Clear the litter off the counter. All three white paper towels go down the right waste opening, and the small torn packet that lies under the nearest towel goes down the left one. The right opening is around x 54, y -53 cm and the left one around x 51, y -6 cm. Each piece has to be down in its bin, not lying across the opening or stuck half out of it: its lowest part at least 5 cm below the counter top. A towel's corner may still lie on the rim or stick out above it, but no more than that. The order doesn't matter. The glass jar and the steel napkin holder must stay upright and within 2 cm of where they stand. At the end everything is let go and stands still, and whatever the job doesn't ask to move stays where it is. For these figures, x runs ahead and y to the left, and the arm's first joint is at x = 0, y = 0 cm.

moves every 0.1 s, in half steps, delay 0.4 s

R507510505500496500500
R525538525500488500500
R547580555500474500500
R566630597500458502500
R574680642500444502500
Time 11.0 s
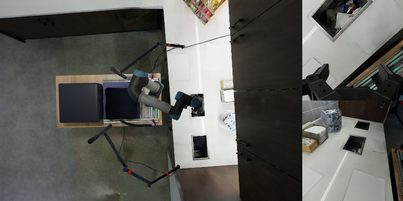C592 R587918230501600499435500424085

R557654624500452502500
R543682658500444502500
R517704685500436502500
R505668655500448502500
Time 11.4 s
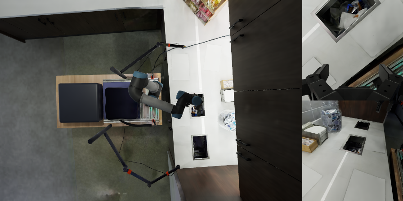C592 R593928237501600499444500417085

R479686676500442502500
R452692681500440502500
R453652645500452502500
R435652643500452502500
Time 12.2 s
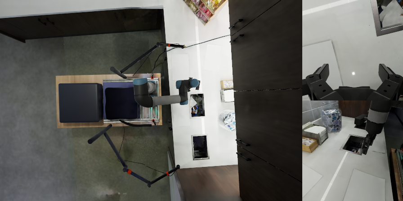C592 R595970275501600500487500401085

R477530523500492502500
R485516510
R491510505
R492508503
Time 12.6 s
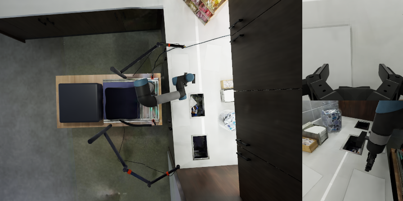C592 R589982287501600500500500400085

R494506501
R496504500
hold
hold
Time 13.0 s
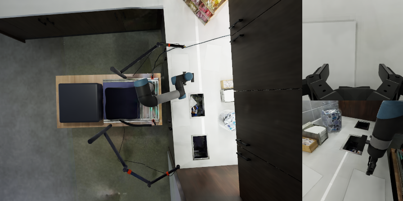C592 R587983288501600500502500400085

hold
hold
R496510497498500500474
R491520495498500500474
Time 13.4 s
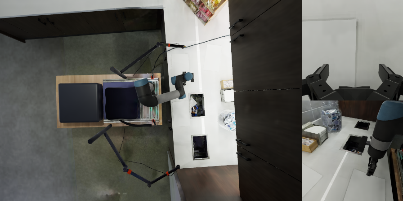C592 R587984288500600500502500400085

R487532494500500500474
R485538494
R485538494500500500486
R489542493
R493544495
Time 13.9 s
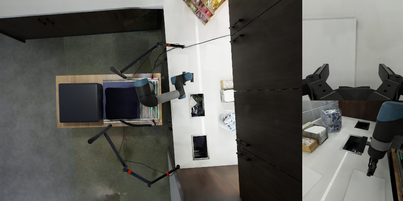C592 R586985288500600500502500400073

R498538496
R500534496
R500532498
R502524498500500500492
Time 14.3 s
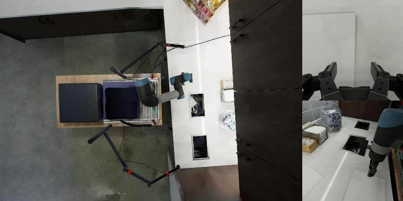C592 R584990287500600500502500400059

R502520498500500500492
R502512498500500500460
R502508498500500500460
R502504498500500500460
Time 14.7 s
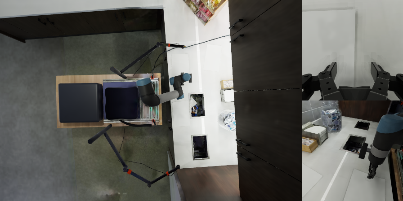C592 R584994287500600500502500400059

R502502498500500500460
R502500498500500500461
R502500498500500500475
R502500498500500500486
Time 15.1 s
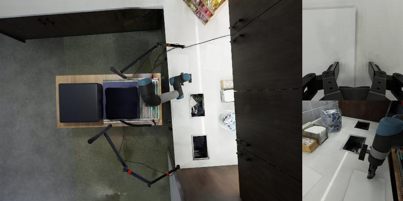C592 R584996287500600500502500400039

R502500498500500500488
R502500500500500500491
R502500500500500500491
R500500500500500500491
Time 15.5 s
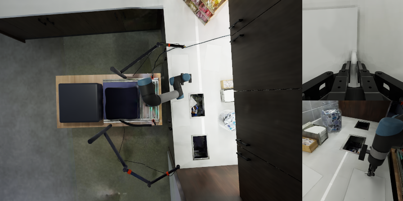C592 R584996287500600500502500400009

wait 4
R502484500
R502468500
R506434497
R509404495
R521370487502514498491
R528344480502528498491
R539328473506542497491
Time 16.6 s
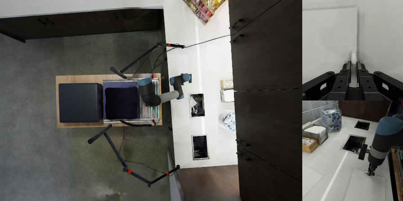C592 R584994287499600500502500400009

R532364478506536499491
R537360473510542499491
R543356469514544496491
R552344463520550496491
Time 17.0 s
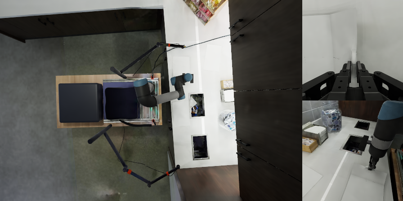C592 R587979285500600500496500400009

R561332458525554491491
R548368466521542491491
R552364463525544489491
R556362461525544487491
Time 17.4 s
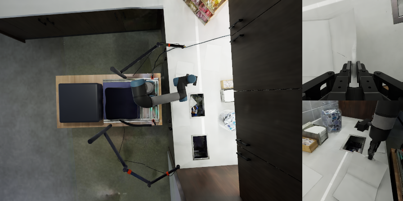C592 R592962282501600505478505403009

R565350456527550487491
R572338449526554485491
R557372459521542487491
R559370456519544488491
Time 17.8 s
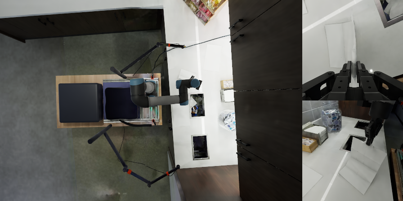C592 R598946278506599514460515410009

R543406469511532491491
R530434478507522493491
R517460488503512496491
R507478493502506498491
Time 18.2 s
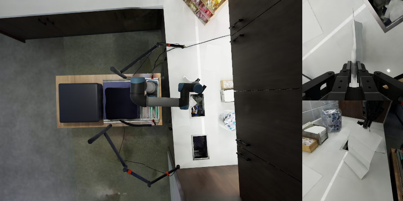C592 R606929272515596522444527421009

R504488498
R500492498
R500494500
hold
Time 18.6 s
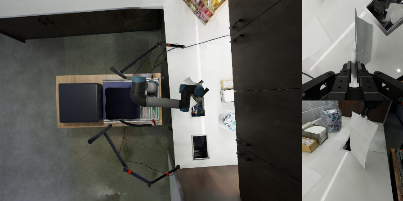C592 R610921270520595523438530427009

hold
hold
hold
hold
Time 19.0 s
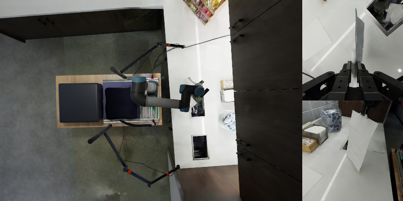C592 R610920269520595523438531428009

hold
hold
hold
hold
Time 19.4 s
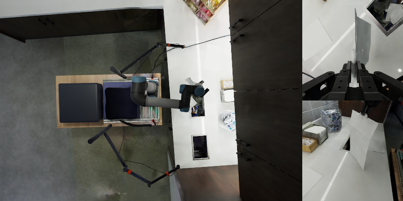C592 R610920269520595523438531428009

hold
hold
hold
R511498489500502500491
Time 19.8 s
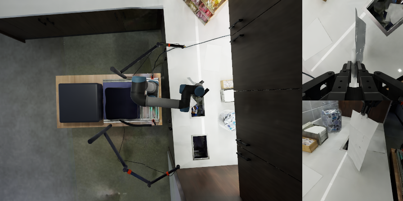C592 R610920269520595523438531428009

R543490456500510500491
R591476402502520500491
R643464331502532500491
R626468348502528500491
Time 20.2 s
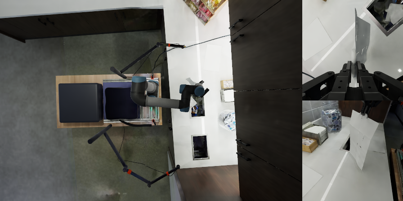C592 R610920269520595523438531428009

R656464279502536500491
R618474324502528500491
R640472247502538500491
R604480298500530500491
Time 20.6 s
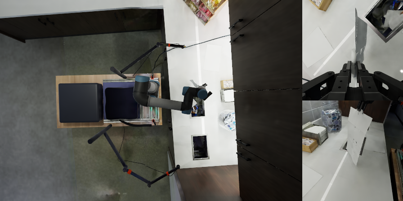C592 R621917257522595522432531433009

R620480209502542500491
R588488266500532500491
R591492175502544500491
R563496240502534500491
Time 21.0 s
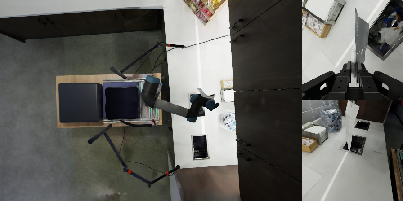C592 R637913233526595519424532443009

R542500301502526500491
R531506226502534500491
R520508284500526500491
R505516181500538498491
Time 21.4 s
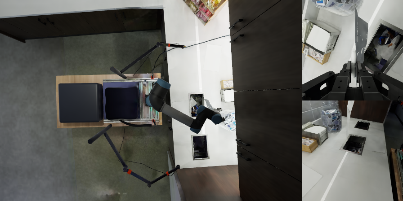C592 R649912201528595515416532456009

R499514242500530498491
R472524171502538498491
R471522246502530500491
R443530199502536500491
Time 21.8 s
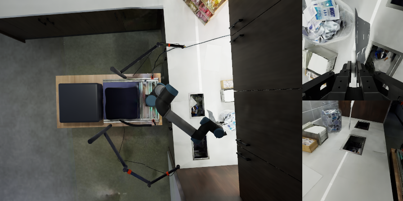C592 R653912174530595512412533466009

R450526272502528500491
R427532247502530500491
R418534258502530498491
R431530311500522500491
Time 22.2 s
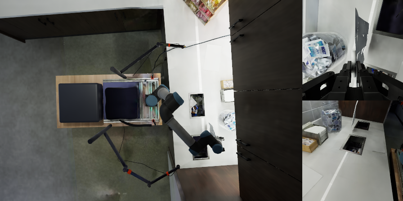C592 R650914139533594507408533479009

R439526348500518500491
R460520402500512500491
R475514441500508500491
R486510465
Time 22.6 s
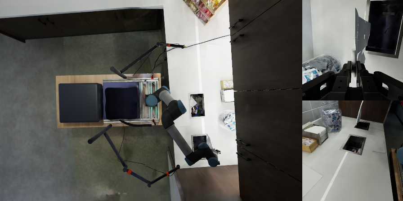C592 R642917111534594504406534490009

R492508481
R494506487
R497504490
R497504492
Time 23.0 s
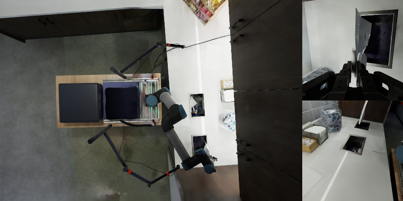C592 R638919100534594502406534494009

R499502494
hold
hold
hold
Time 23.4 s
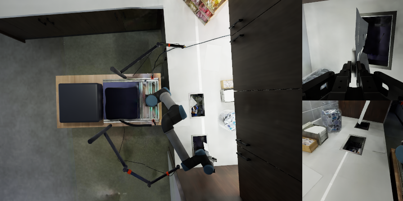C592 R637919099534594502406534495009

hold
hold
hold
hold
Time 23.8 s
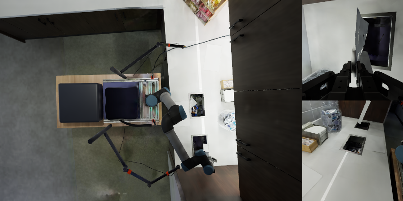C592 R637919098534594501406534495009

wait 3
R502516498
R509560489
R515624478
R520696469
R519762474
R516722482
R507750495
R497760512
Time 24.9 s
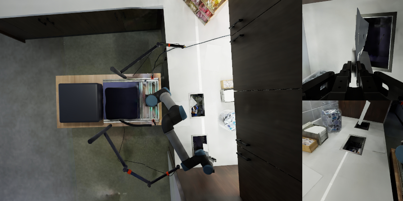C592 R638928096534594501406534495009

R496708515
R489712528
R484690536
R484660534
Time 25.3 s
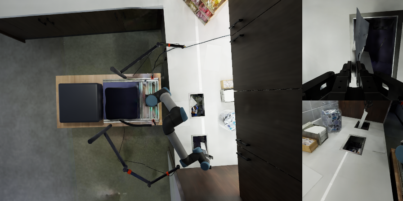C592 R640957094534594501406534495009

R487614528
R492572519
R496540513
R499522508
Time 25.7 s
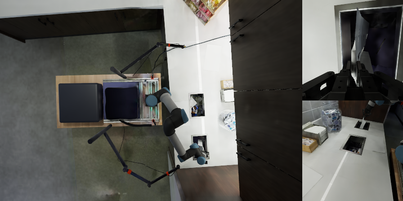C592 R639981097534594501406534495009

R500514504
R500508504
R500504502
hold
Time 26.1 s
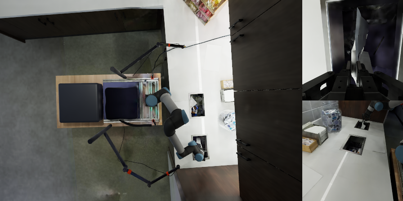C592 R638989099534594501406534495009

hold
hold
hold
R500494498500500500540
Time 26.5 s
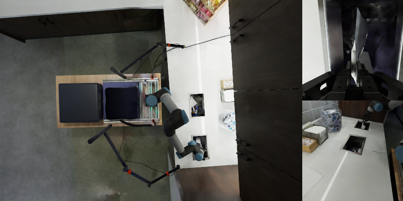C592 R638990099534594502406534495009

R500492498500500500540
R500484500500500500540
R498478500500500500540
R488460516500500500540
R476444531500500500527
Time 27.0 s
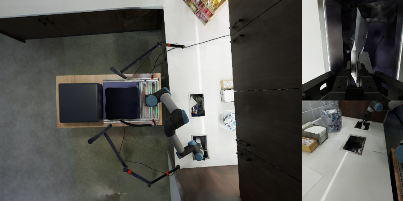C592 R638990100534594502406534495009

R477448529500500498513
R481460523500500498511
R487472512
R491482505
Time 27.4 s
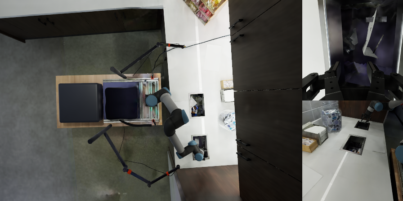C592 R637988101534594502406534495048

R494488501
R496490499
R498494498
hold
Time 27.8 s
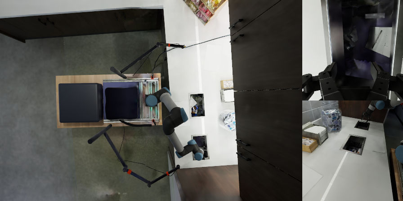C592 R635984104534594503406534495059

hold
hold
hold
hold
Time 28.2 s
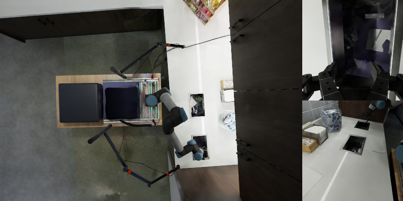C592 R634983104534594502406534495059

hold
hold
hold
hold
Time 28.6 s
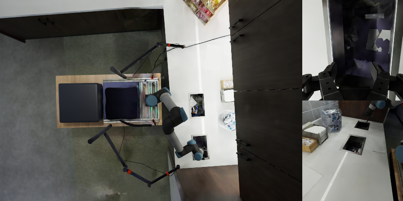C592 R634983104534594502406535495059

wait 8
R502496514498496502500
R504488552497484504500
R505476610491466507500
R504462681487446512500
R492452751482424514500
R490458715485436512500
R471458759484422514500
R444462797482408516500
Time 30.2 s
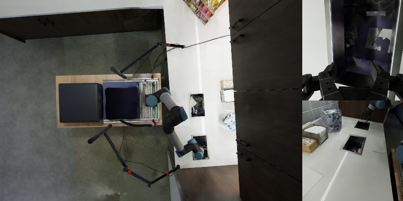C592 R635982111532595503406532487059

R447472744486424514500
R417478780482410516500
R431486708487432512500
R399496744484416514500
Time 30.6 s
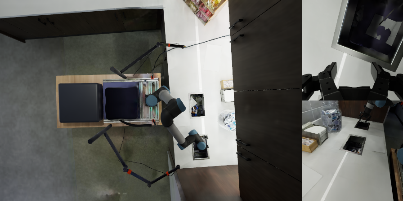C592 R634977140525597505413525457059

R418498683489436509500
R384508720486420514500
R352520740486406516500
R373520695488422514500
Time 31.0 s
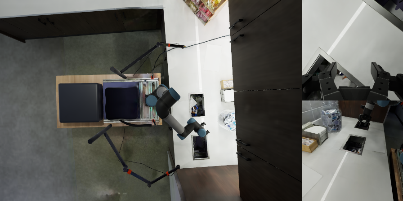C592 R626974170517598506432516429059

R349532702488414514500
R340540689488414514500
R332548678488414514500
R344548654490422513500
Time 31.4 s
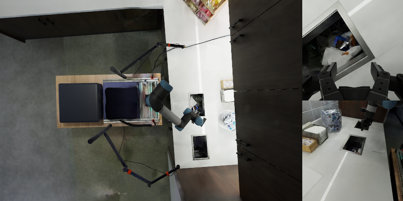C592 R613975197510599505459509409059

R373542616491438511500
R412530575495458507500
R447520543497476504500
R470510522498488502500
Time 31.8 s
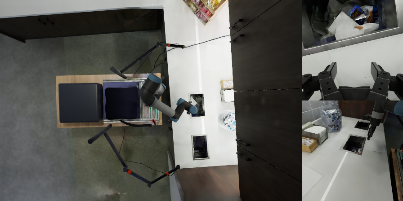C592 R595980218503600502492502400059

R483506510
R491502505
R493502505
R494502503
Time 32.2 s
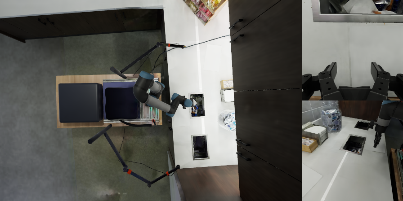C592 R585983227500600500509500400059

hold
hold
hold
hold
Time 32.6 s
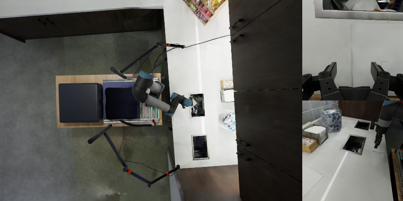C592 R584984228500600500510500400059

hold
R508510499
R514520498
R520530498
R522538497500498500500
R524540497
R518544498
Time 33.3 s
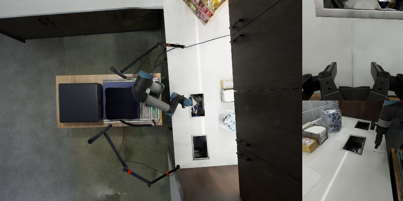C592 R584984228500600500510500400059

R512546499
R508540499
R504538500
R502534500
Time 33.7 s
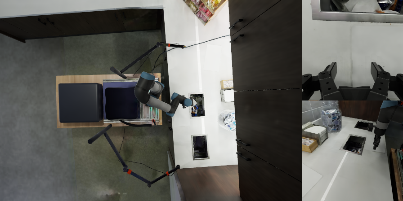C592 R586989227500600500510500401059

R500526502500500500492
R500520502500500500492
R500514502500500500460
R500510500500500500460
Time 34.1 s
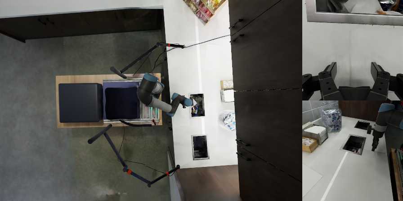C592 R587993227500600500511500401059

R502506500500500500460
R502504500500500500460
R502502500500500500461
R500502500500500500475
